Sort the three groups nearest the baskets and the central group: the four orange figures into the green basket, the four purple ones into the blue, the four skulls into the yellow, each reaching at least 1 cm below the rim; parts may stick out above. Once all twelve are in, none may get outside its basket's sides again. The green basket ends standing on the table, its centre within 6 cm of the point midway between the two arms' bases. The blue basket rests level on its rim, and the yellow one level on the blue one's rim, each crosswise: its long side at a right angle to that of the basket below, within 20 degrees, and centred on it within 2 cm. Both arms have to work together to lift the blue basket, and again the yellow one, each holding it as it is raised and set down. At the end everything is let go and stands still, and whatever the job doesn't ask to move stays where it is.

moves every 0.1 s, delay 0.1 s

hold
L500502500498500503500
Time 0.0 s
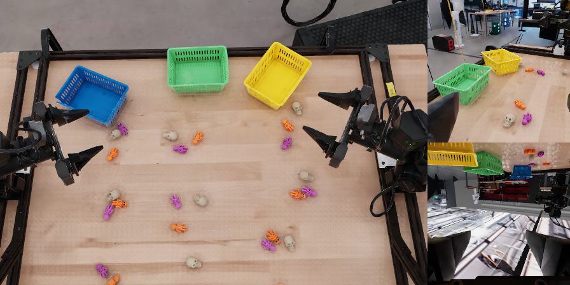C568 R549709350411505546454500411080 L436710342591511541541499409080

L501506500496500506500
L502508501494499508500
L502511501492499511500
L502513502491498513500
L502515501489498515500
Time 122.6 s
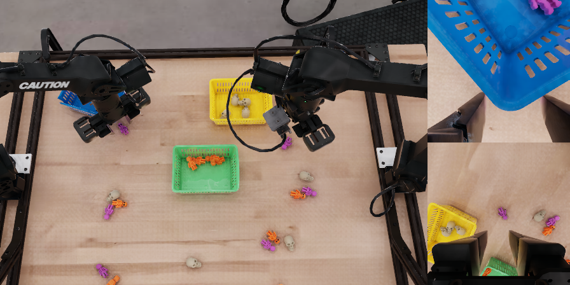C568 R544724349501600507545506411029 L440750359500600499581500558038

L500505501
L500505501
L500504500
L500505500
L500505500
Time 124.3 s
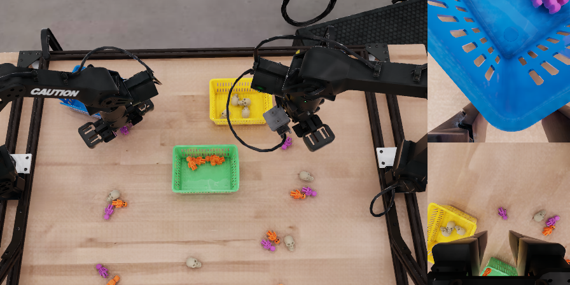C568 R544724349501600507545506411029 L440755359493599510582500558032

L501499501509499506500
L501500500503500502500
hold
hold
hold
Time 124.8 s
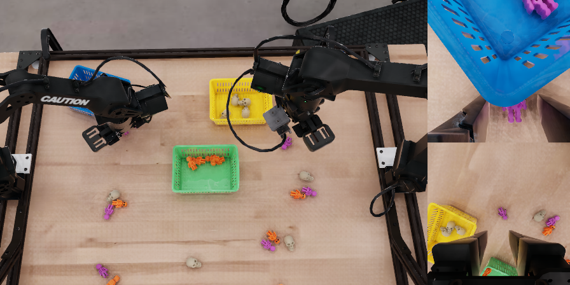C568 R544724349501600507545506411029 L441755360485597520581501559032

hold
L501499500500500499468
L499500500500500500468
L499500500500500500480
L500500500500500500490
L500500500500500500490
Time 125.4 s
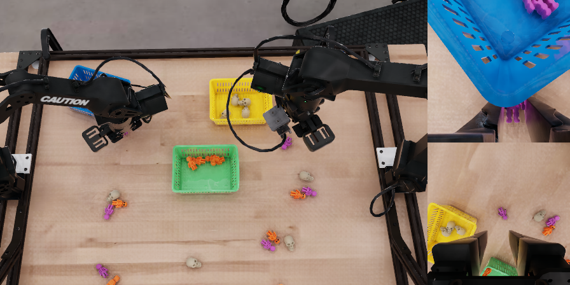C568 R544724349501600507545506411029 L440755360485597520581501559011

L500500499500500500490
L501488498
L503476494
L504476495497506499490
L503484496494512498490
L503487497493515497490
L502487496493514497490
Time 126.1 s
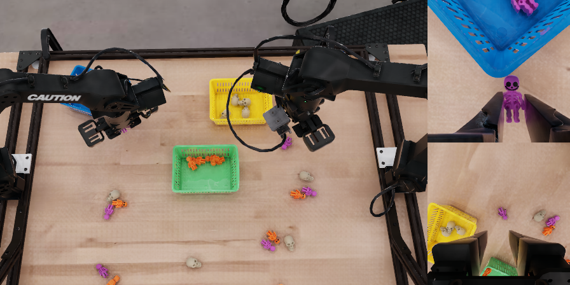C568 R544724349501600507545506411029 L442746358489598517587502550011

L502486497493514497490
L502487497493514498490
L503486496493515497490
L502487496493514497490
L502486496494514497490
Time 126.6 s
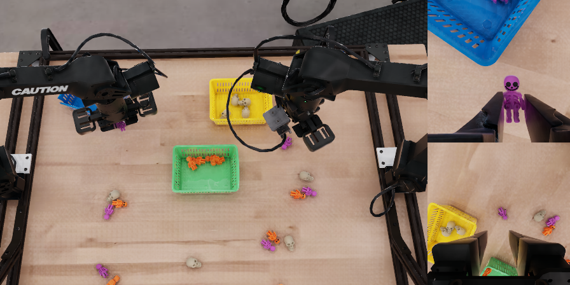C568 R544724349501600507545506411029 L443739356496600506596502527011

L502486497494515498490
L501491499496509499490
L501497499498503499490
hold
hold
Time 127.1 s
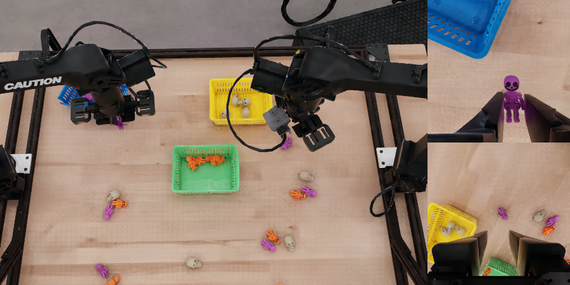C568 R544724349501600507545506411029 L444735355500600499599500511011

hold
hold
L497501509
L488504530
L475506552
L465508561501500500490
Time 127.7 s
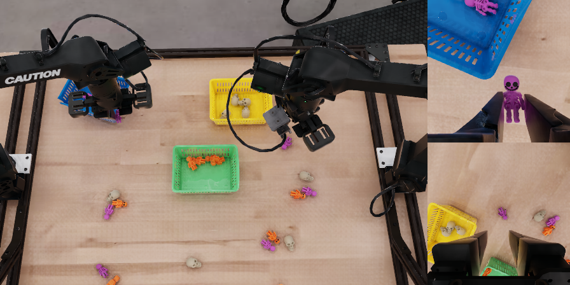C568 R544724349501600507545506411029 L440736362500600499599500512011

L462508555
L472506537
L487503515
L497501503
hold
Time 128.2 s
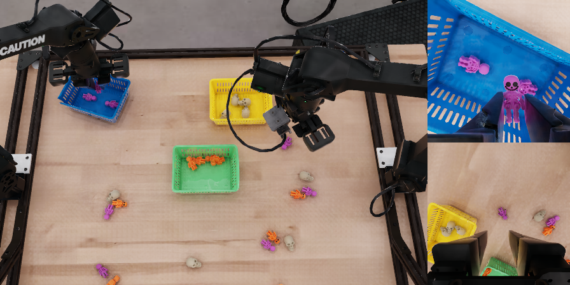C568 R544724349501600507545506411029 L428739381500600499599500512011

hold
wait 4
L501504500
L501508501
L500509500
L499508500
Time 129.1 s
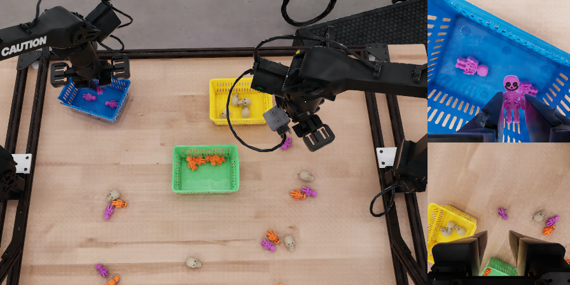C568 R544724349501600507545506411029 L428741381500600499599500512011

L500507500
L500508500
L500507500
L500506500
L500505499
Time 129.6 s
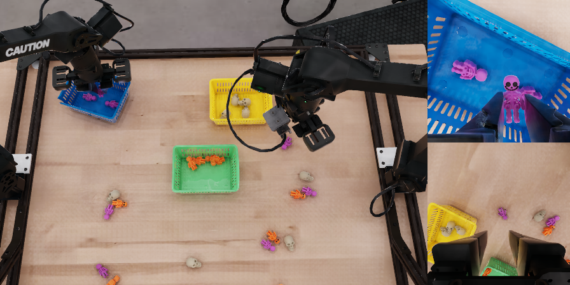C568 R544724349501600507545506411029 L428744381500600499599500512011

L499506500
L500505500
L500505500
L499504500
L499505499
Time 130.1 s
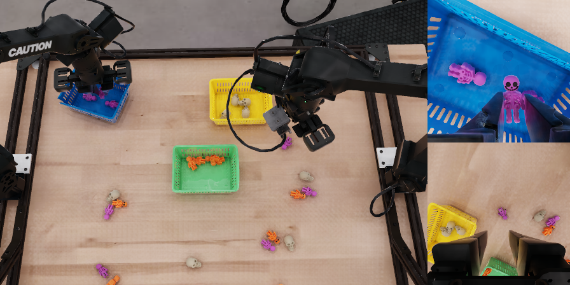C568 R544724349501600507545506411029 L428746381500600499599500512011

L500505500
L500505500
L500505500
L500505500
L499505501
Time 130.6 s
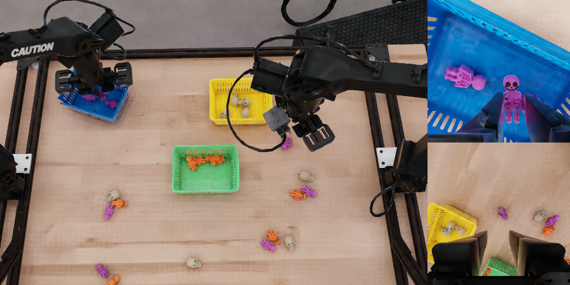C568 R544724349501600507545506411029 L428749381500600499599500512011

L500503499
L500501500
hold
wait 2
L500500500500500501520
L500500500500500501520
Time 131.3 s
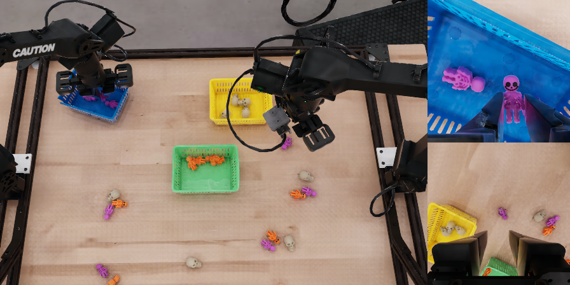C568 R544724349501600507545506411029 L428750381500600499599500512012

L501499501501500500516
hold
hold
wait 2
L502488498
L503476497
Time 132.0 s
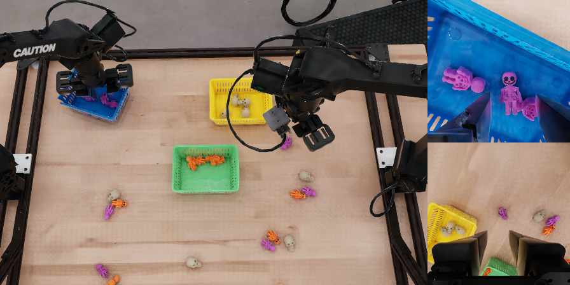C568 R544724349501600507545506411029 L428749381500600500599500512029

L508472496500507502500
L511475494501513504500
L515478493501516504500
L516481491501516505500
L510490494500510503500
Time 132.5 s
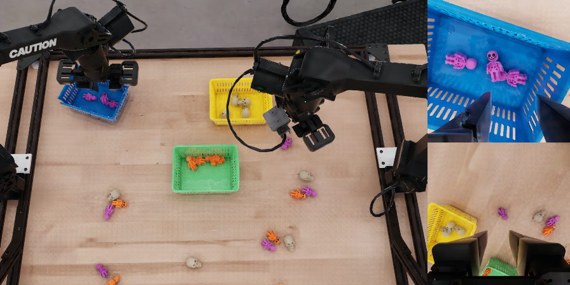C568 R544724349501600507545506411029 L433737378495600500600505496029

L503497497500504502500
hold
hold
hold
hold
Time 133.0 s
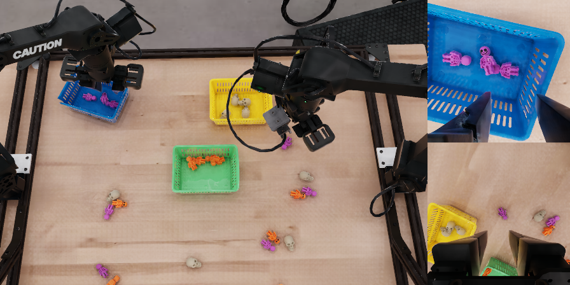C568 R544724349501600507545506411029 L435735377493600501599507489029

hold
L507504497500506502500
L521510490501518505500
L524512487501522507500
L513506492501513504500
L503501499500504501500
hold
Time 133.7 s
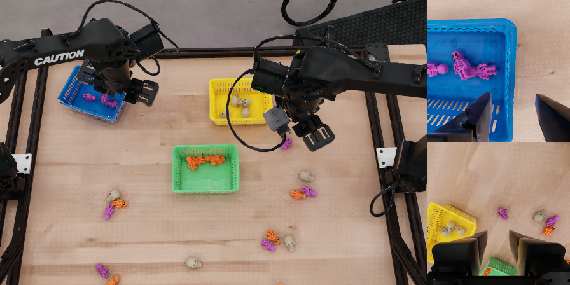C568 R544724349501600507545506411029 L441739374487599504594514468029

hold
hold
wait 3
L499503500
L499506501
L499506501
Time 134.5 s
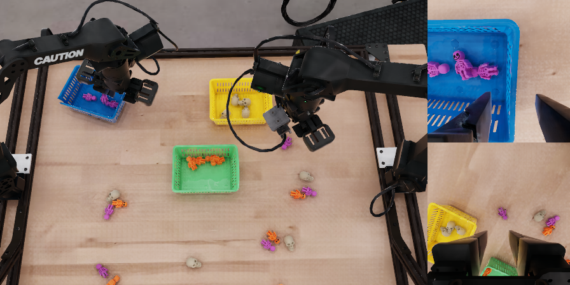C568 R544724349501600507545506411029 L441739374487599504594514468029

L499505501
L500505500
L500505500
L500505500
L500505501
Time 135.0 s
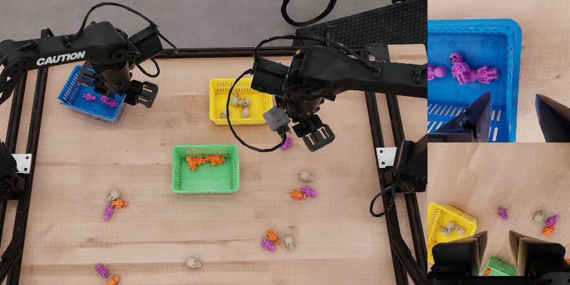C568 R544724349501600507545506411029 L441742374487599504594514468029

L500505501
L499505500
L499505501
L499505500
L499505501
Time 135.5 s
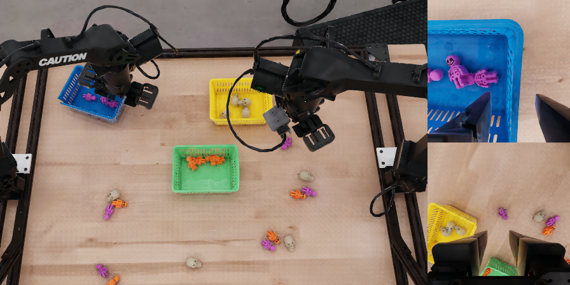C568 R544724349501600507545506411029 L441744374487599504594514468029

L499505500
L500503501
hold
hold
hold
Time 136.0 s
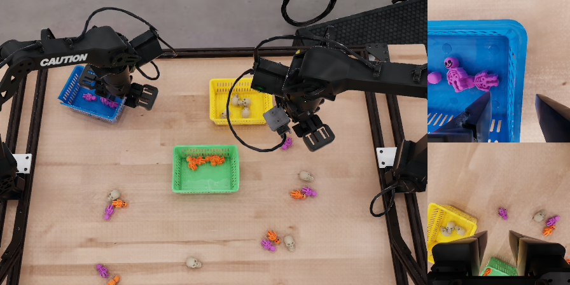C568 R544724349501600507545506411029 L440746374487599504594514468029

hold
L500500500500500500470
L500500499500500500470
L500500500500500500483
hold
hold
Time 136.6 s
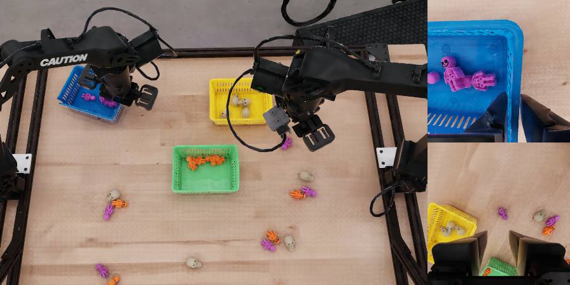C568 R544724349501600507545506411029 L440746374486599504594514468005

hold
R498506500500497500500 L504500496500504500496
R497511501499494500500 L508500493500508500496
R498514501499492499500 L510500491501510500496
R499515501499492499500 L510500491501510500496
R499515501499493499500 L510501490500510500496
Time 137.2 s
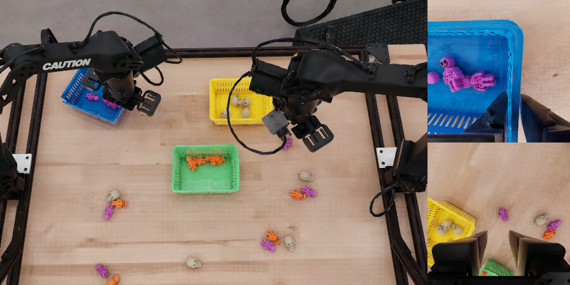C568 R543728350501600506552505415029 L443746372486599506590515458005

R499514501499493499500 L510500491500511500496
R499514500499492499500 L510499491500511500496
R499514500499492500500 L510500491500511500496
R500515500498492500500 L510500491500512500496
R500515500499493500500 L510500490500512500496
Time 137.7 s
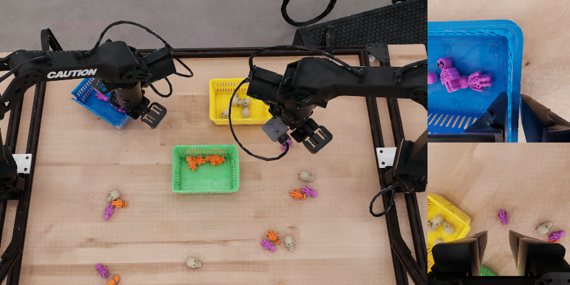C568 R542735350501600505563503423029 L447746367487599509580515442005

R501514499499493499500 L510499490500512499496
R500514499499492499500 L510500490500512499496
R501514499499492499500 L510500490500513500496
R502515499499492500500 L510500490500513500496
R501514499499492500500 L510500491500513500496
